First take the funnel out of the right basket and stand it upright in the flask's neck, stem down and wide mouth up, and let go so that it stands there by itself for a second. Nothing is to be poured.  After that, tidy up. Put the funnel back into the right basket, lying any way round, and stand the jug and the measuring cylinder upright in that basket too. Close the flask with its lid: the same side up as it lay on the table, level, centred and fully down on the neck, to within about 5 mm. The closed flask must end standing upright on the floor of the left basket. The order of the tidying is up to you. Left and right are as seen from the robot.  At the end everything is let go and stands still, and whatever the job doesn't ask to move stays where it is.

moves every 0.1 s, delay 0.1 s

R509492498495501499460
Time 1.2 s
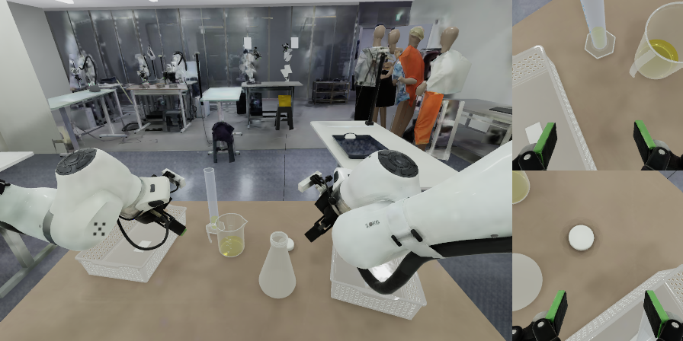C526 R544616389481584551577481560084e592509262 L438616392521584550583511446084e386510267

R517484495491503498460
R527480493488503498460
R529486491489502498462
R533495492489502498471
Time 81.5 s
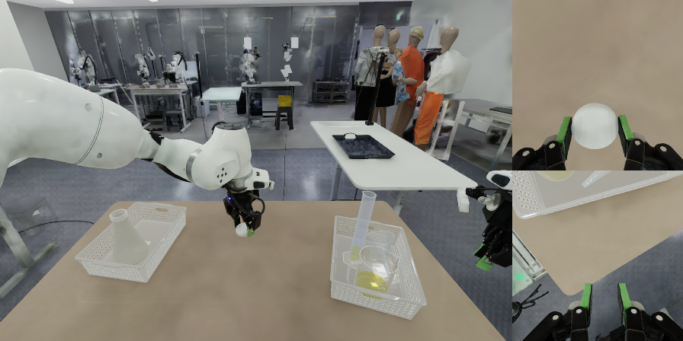C526 R630611352487599512555497583029e607520231 L486626400506600507573500432052e409522308

L469487496500499499490
L469487496
L469487496500499499490
L470486496
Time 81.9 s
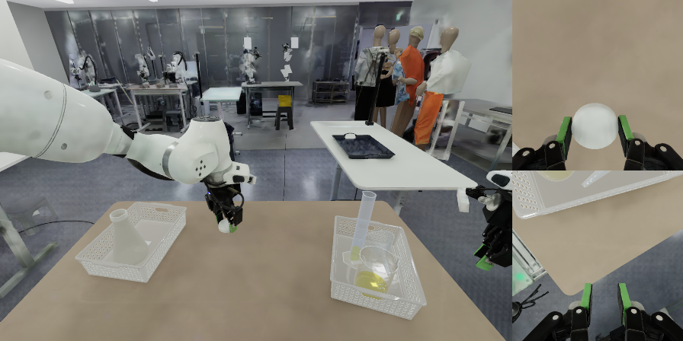C526 R630611352487599512555497583029e607520231 L473621399507599507575500433052e403517301

L470486495500499500490
L469486496
L469487496500499500490
L470487496
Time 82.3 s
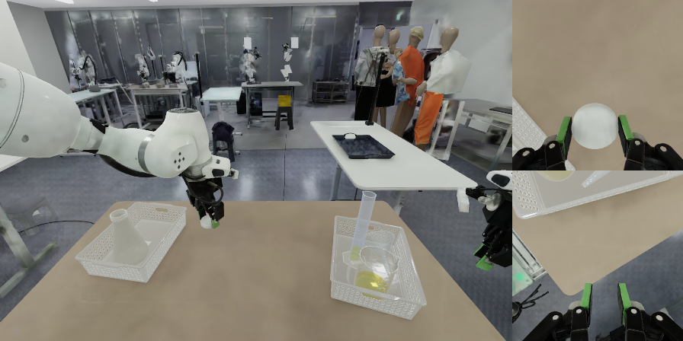C526 R630611352487599512555497583029e607520231 L460616397506599508576500435052e399513293

L469487495500499500490
L470486495
L469486496500498500490
L469486496
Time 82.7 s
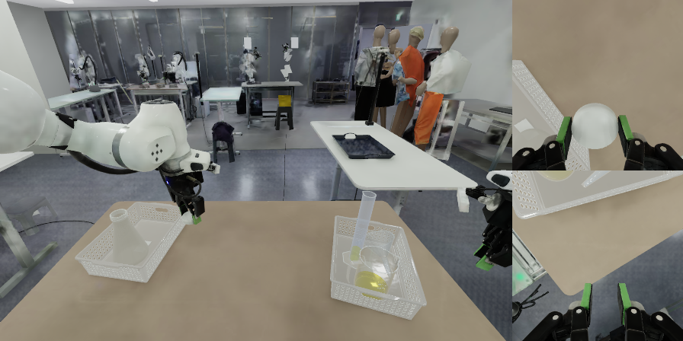C526 R630611352487599512555497583029e607520231 L447610396506600508577500436052e394511286

L469487496
L470487496500499499490
L470486496
L469486496
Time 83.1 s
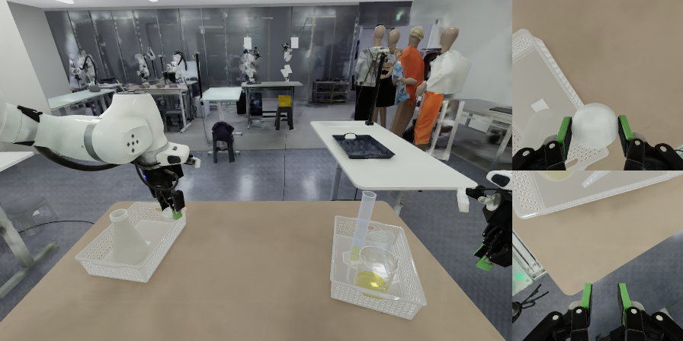C526 R630611352487599512555497583029e607520231 L433605395506599508578500438052e391510279

L469486496500499500490
L469487496
L469488496500499500490
L469488496
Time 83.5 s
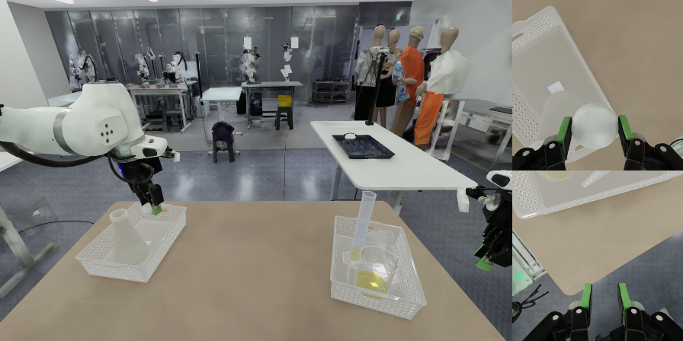C526 R630611352487599512555497583029e607520231 L420600393506599508579500439052e388510273

L469488496500499500490
L469489496
L481493498
L484495498500499500490
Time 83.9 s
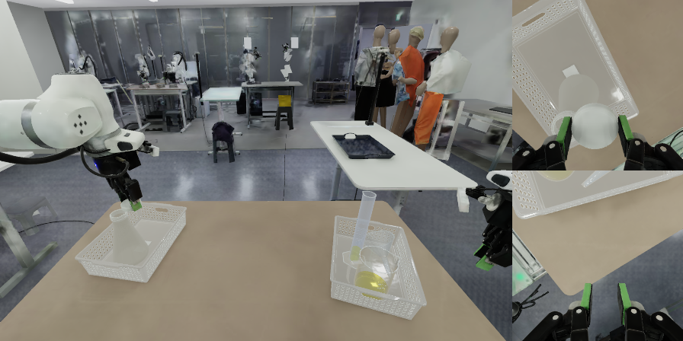C526 R630611352487599512555497583029e607520231 L408596392507599508580500440052e386510269

L485495498
L480494498
L485495498
L491500499
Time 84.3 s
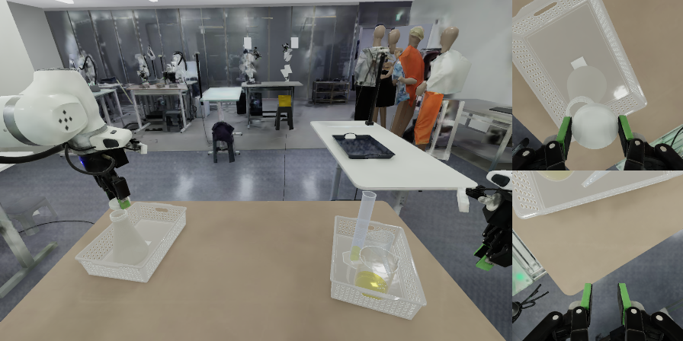C526 R630611352487599512555497583029e607520231 L402594391507599508581499441052e385510268

L491502499
L491502500
L492501500501499501490
L493501500
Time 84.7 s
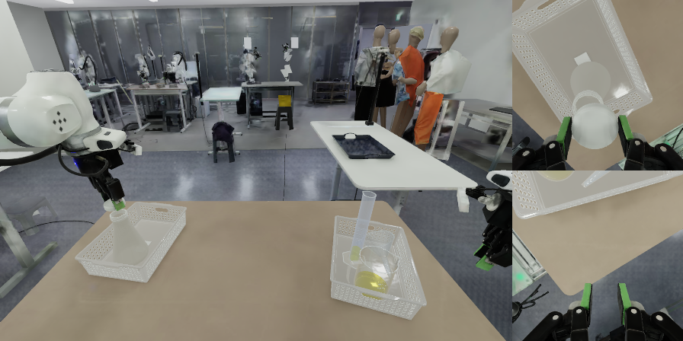C526 R630611352487599512555497583029e607520231 L399596391506599508581500441052e385510267

L493501499
L493501499
L495501500
L498500501
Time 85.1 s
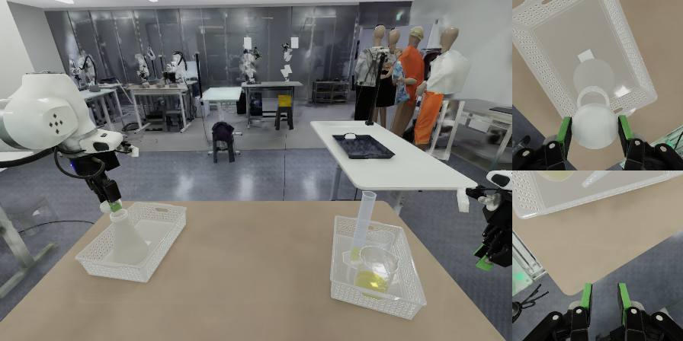C526 R630611352487599512555497583029e607520231 L397596391506599508581500442052e385510267

hold
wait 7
L503507504
L505513507
L506515508
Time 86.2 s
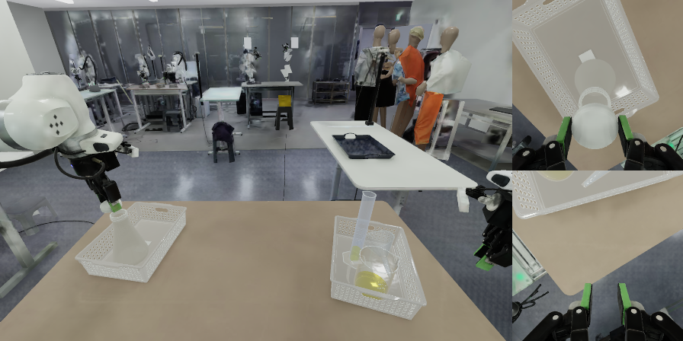C526 R630611352487599512555497583029e607520231 L397599392505599509581501441052e385510268

L503512505
L501508501
L501509500
L501509501
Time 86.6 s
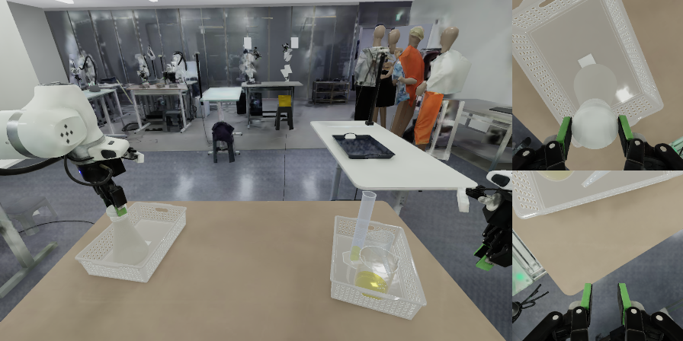C526 R630611352487599512555497583029e607520231 L398603393505599509581501441052e385510271

L501508501
L501507501
L501507501
L501505501
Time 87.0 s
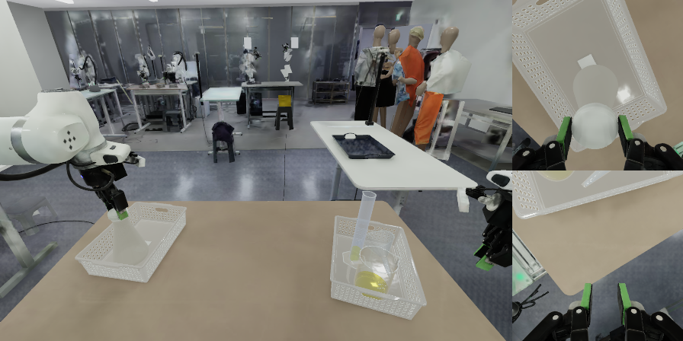C526 R630611352487599512555497583029e607520231 L398606393505599509581501442052e386510271

L501502500
hold
hold
L501500500500500499520
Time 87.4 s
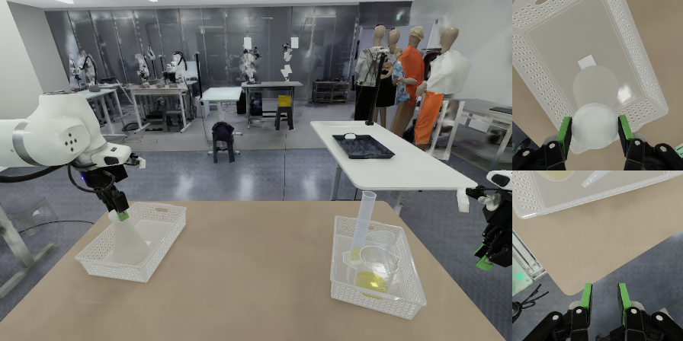C526 R630611352487599512555497583029e607520231 L398606394505599509581501442052e386510272

L501499500500500499520
L500499500500500499520
L500500500500500500514
L500500499500500500505
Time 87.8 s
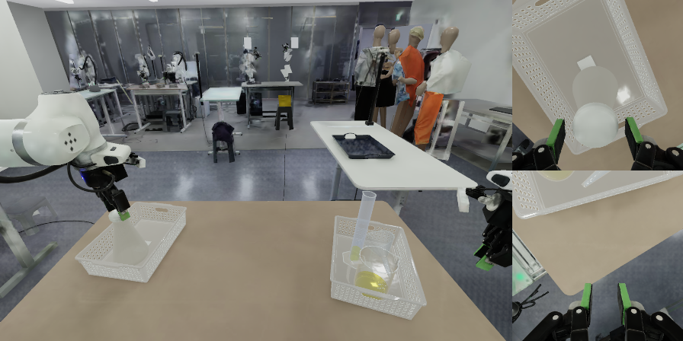C526 R630611352487599512555497583029e607520231 L398606394506599509581500442072e386510272

hold
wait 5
L499487500
L499475499
L498463498
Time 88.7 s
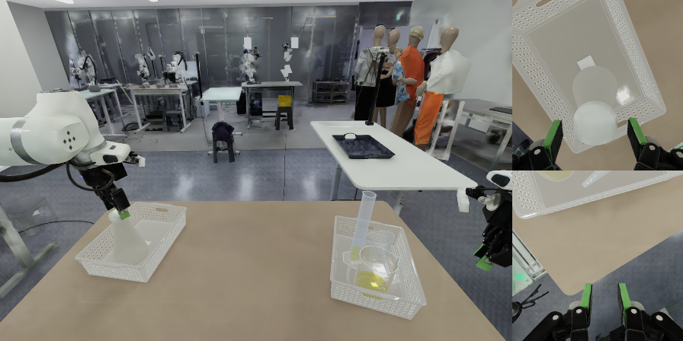C526 R630611352487599512555497583029e607520231 L398601393506599509581501442072e385510270

L498463497
L499479499
L500494500
L500504500
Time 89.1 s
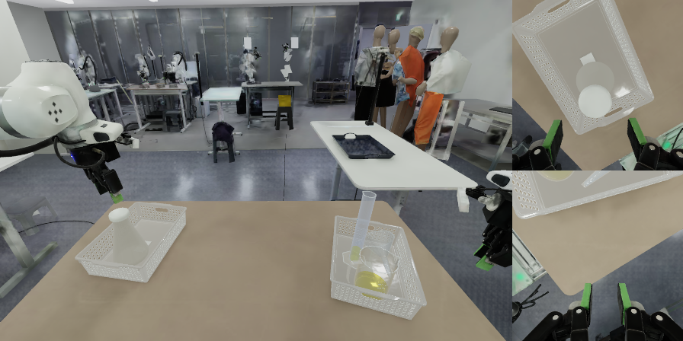C526 R630611352487599512555497583029e607520231 L398591392506599509581500442072e385510267

L500502501
hold
hold
hold
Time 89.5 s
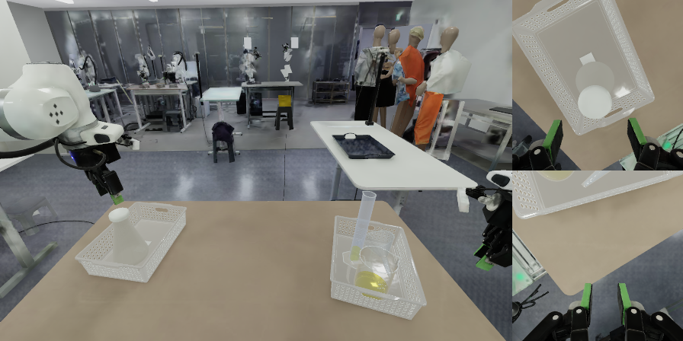C526 R630611352487599512555497583029e607520231 L398592393506599509581500442072e385510268

hold
hold
hold
hold
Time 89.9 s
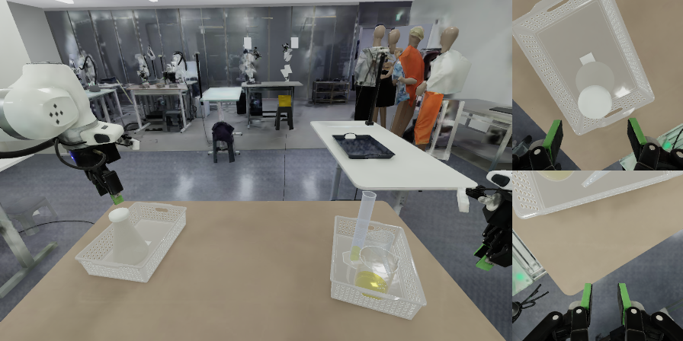C526 R630611352487599512555497583029e607520231 L398592393506599509581500442072e385510268

hold
hold
hold
hold
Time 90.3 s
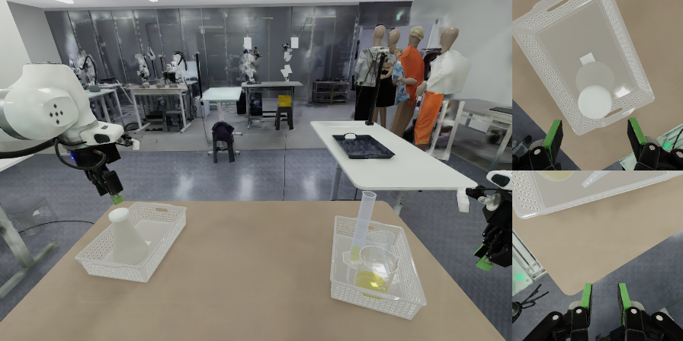C526 R630611352487599512555497583029e607520231 L398592393506599509581500442072e385510268

hold
hold
hold
hold
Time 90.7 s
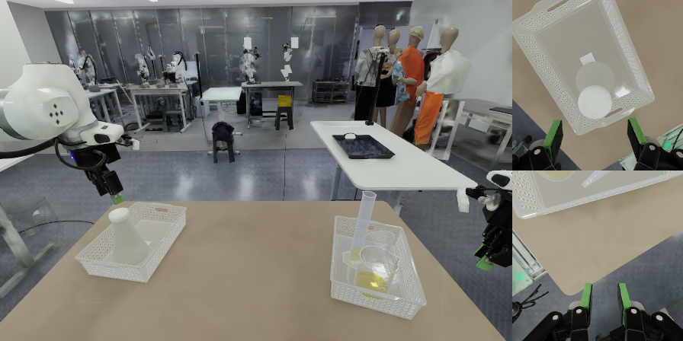C526 R630611352487599512555497583029e607520231 L398592393506599509581500442072e385510268

done
